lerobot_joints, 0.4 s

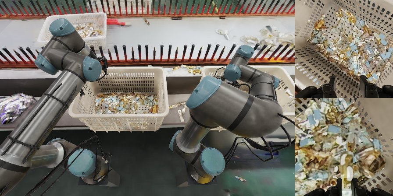R joints 53 -88 112 -114 -91 -4, 452 -491 173, 0 -2 -100, 55 83 -2, 19. L joints 67 -110 105 -97 -98 -57, 403 238 371, 14 -21 -97, -53 81 -25, 45. Camera -152 -1 977, 56 0 -83, -1 -100 0
{"right_j1.pos": 52.5, "right_j2.pos": -88.5, "right_j3.pos": 112.2, "right_j4.pos": -114.3, "right_j5.pos": -90.9, "right_j6.pos": -3.9, "right_grip.pos": 22, "left_j1.pos": 67.1, "left_j2.pos": -110.2, "left_j3.pos": 104.8, "left_j4.pos": -96.9, "left_j5.pos": -97.9, "left_j6.pos": -57.0, "left_grip.pos": 52}

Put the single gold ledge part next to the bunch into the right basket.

{"right_j1.pos": 48.9, "right_j2.pos": -82.7, "right_j3.pos": 118.9, "right_j4.pos": -126.8, "right_j5.pos": -90.9, "right_j6.pos": -8.5, "right_grip.pos": 0, "left_j1.pos": 67.1, "left_j2.pos": -110.2, "left_j3.pos": 104.8, "left_j4.pos": -96.9, "left_j5.pos": -97.9, "left_j6.pos": -57.0, "left_grip.pos": 51}
